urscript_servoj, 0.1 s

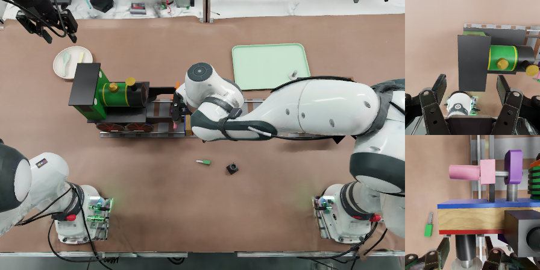R joints 78 24 -18 -108 12 131 -34, 286 39 148, -3 2 -100, 100 0 -3, 50. L joints 44 -30 -42 -114 -19 92 5, 440 454 458, -1 0 -100, 3 -100 0, 70. Camera -92 21 1039, 35 1 -94, 0 -100 -1
servoj([1.3648, 0.4114, -0.3088, -1.8830, 0.2083, 2.2945, -0.6020]) # right
rq_move(106) # right
servoj([0.7631, -0.5188, -0.7342, -1.9882, -0.3252, 1.6018, 0.0886]) # left
rq_move(47) # left

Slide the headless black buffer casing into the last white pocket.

servoj([1.3741, 0.3160, -0.3175, -1.8957, 0.1672, 2.2050, -0.6437]) # right
rq_move(107) # right
rq_move(46) # left
